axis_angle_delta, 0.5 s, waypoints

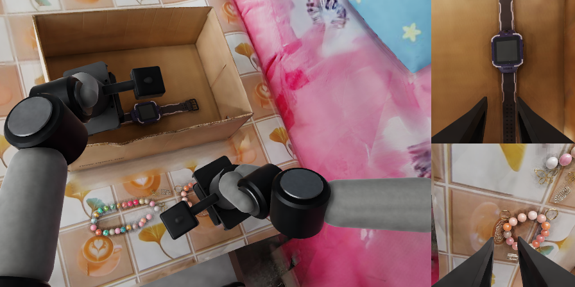R 379 -63 27, -1 0 -100, 97 23 -1, 27. L 577 57 49, 14 -45 -88, -99 2 -17, 32. Camera 310 166 629, 25 -41 -88, -32 -89 32

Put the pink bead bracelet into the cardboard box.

right position: 0.0 0.0 -0.3; rotation: -0.24 0.87 0.44 0.2; gripper: 2.2
left position: 0.0 0.0 0.0; gripper: 3.3
